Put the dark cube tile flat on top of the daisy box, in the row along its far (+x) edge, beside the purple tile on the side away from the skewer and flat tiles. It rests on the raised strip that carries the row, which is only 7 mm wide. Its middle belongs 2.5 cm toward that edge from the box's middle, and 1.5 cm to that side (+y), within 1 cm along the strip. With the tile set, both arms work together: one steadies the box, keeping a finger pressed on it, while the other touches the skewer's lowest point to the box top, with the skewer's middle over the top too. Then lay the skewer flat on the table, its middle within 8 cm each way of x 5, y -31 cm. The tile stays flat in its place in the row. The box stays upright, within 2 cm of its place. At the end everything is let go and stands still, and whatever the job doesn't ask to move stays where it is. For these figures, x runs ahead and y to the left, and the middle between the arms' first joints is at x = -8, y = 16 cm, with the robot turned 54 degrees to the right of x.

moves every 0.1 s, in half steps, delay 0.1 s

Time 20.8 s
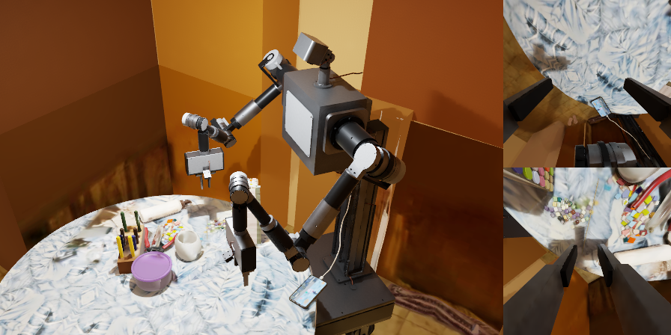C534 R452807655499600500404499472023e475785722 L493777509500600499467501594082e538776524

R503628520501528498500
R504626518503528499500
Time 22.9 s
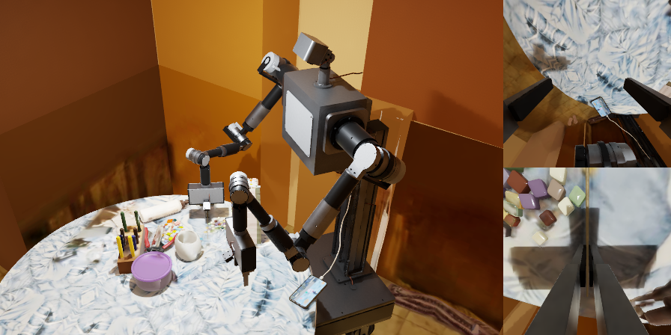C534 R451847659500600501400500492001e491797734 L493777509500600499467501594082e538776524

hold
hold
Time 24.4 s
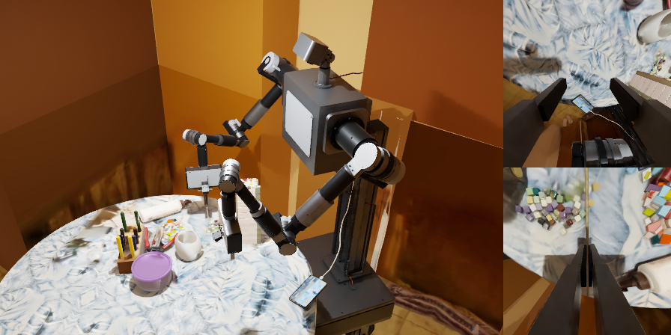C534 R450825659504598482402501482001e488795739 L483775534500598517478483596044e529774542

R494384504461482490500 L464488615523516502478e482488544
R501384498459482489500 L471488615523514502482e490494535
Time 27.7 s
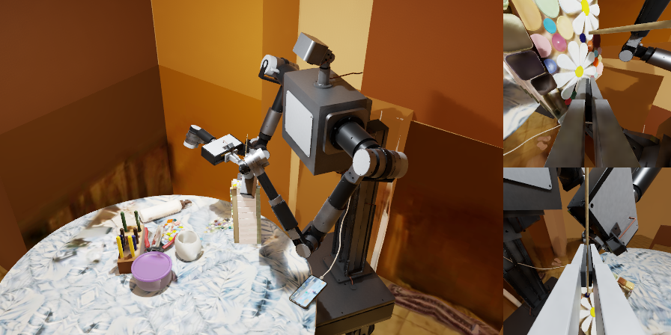C534 R493763636569513429428500430001e512800716 L504782635514571569514430570000e548792554

R500510500 L501510498e495494460
R500510500 L499508496e492490452
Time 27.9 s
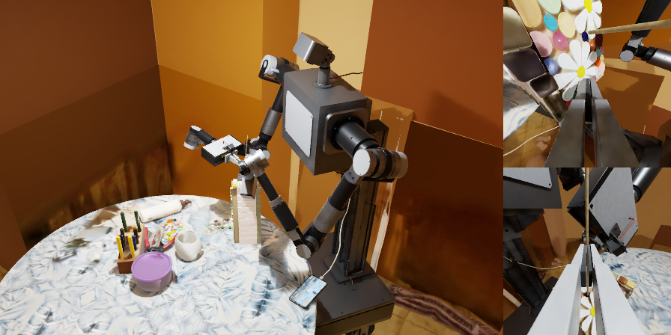C534 R493764636569513429428500430001e513800716 L504783635514571569514429569000e548792552

R500508500 L498508493
R500508500
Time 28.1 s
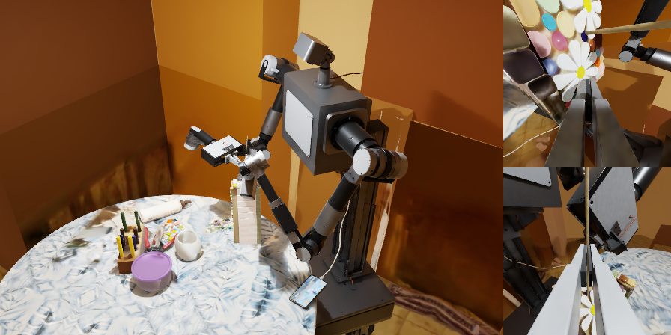C534 R493765636569513429428500430001e513800717 L504783635514570570514429569000e547791548

R500508500 Le492492476
R500508500e496502511 Le490490469
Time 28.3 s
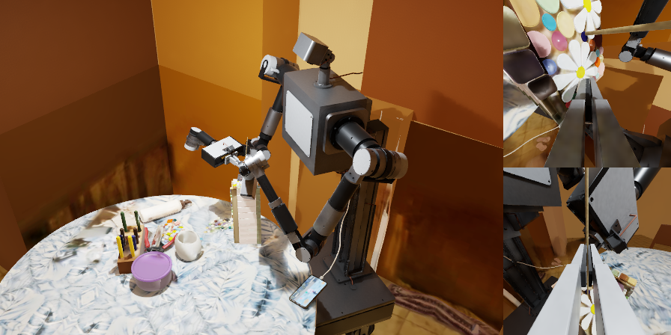C534 R493765636569513429428500430001e513800717 L504783635514570570514429569000e547791547

R500504500e497502509 L501504496
hold
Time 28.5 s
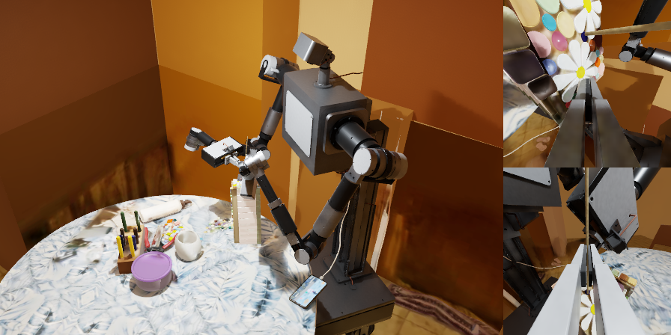C534 R493766636569512429428499431001e513800718 L504783635514570570514429569000e546790544

hold
hold
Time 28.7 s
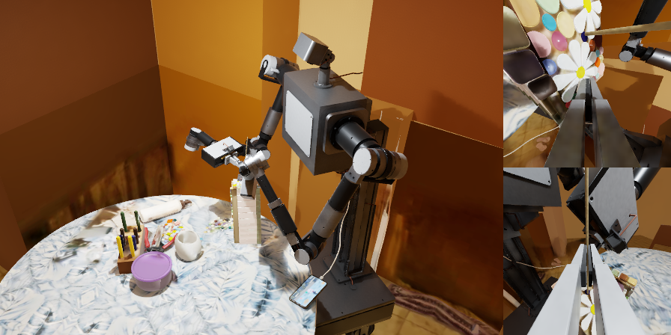C534 R493766636569513429428499431001e513800718 L504783635514570570514429569000e546790544

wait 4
R500494500
R500484500
R490464505 L501498498
R478450509 L501494498e488490485
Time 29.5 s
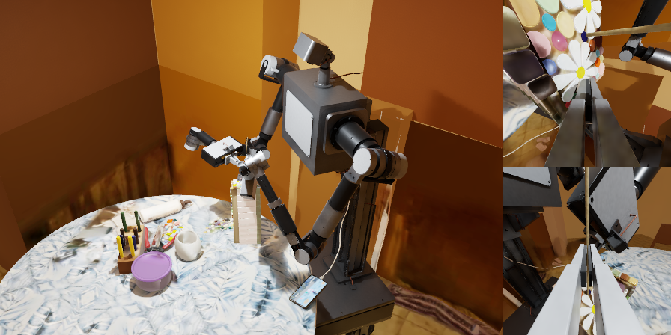C534 R493763636569513429428501430001e511800717 L504783635514570570514429569000e546789543

R450458520504500508500 L499486497e483486483
R425470530510500512500 L499480497
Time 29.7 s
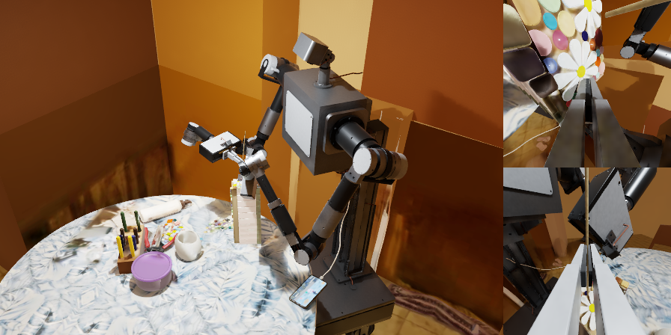C534 R489758638569515429429500430001e504798716 L504782634514571569514429569000e545788542

R402490536519500518500 L499460497
R391504541522500523500 L499444497
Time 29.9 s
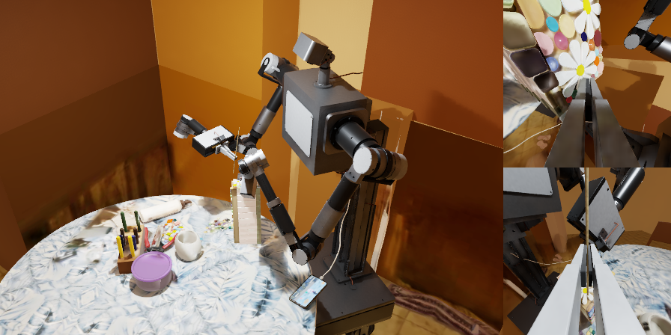C534 R482757641568522430429500430001e497795717 L504780634515571569514430570000e543787542

R398522541523502525500 L496444488
R406534540523502523500 L495452479e466466471
